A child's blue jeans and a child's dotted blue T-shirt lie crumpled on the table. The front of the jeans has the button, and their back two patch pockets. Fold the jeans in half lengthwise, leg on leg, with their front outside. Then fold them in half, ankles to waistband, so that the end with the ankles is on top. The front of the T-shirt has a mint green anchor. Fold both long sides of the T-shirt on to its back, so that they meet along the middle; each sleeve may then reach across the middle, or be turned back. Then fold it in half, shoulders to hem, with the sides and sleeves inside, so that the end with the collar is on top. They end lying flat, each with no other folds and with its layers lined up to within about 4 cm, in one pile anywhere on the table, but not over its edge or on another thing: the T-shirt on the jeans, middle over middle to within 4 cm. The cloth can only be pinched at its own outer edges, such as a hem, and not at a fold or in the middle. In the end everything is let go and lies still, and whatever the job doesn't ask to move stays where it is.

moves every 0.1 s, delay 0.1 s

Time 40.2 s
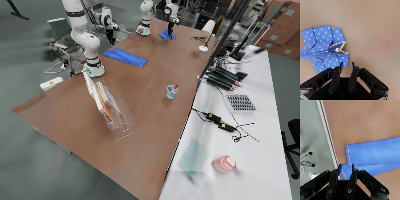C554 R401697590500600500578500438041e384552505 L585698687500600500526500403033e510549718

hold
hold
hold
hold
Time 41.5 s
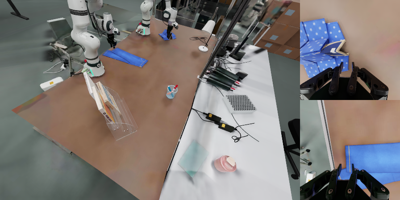C554 R401710591500600500583500444041e390556516 L584710687500600500526500403033e522552713

R503517502 L504513500
R503515502 L505511500
R503513502 L505510500
R502513502 L505510500
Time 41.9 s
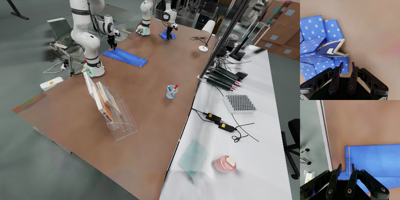C554 R402714592499600500584501446041e393558520 L584714687500600499526500403033e526553712

R502512501 L504509501
R501511501 L504508501
R501508501 L504506501
R500506501 L504503501
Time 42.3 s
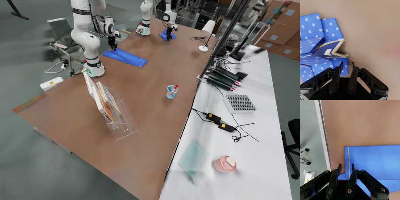C554 R402717592499600500584501446041e394559522 L584716687500600499526499403033e529554711

R501504501 L503503501
R501504500 L503503502
R501504500 L503503502
R501504500 L502503502
